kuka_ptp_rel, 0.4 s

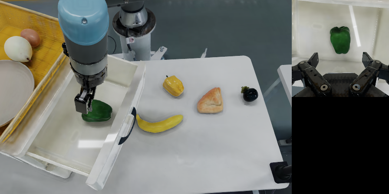R joints 127 -111 -66 -98 80 115, 603 232 329, 3 -17 -99, -98 -21 0, 88. Camera 796 505 868, -41 -23 -88, -46 89 -2

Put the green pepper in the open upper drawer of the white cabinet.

END
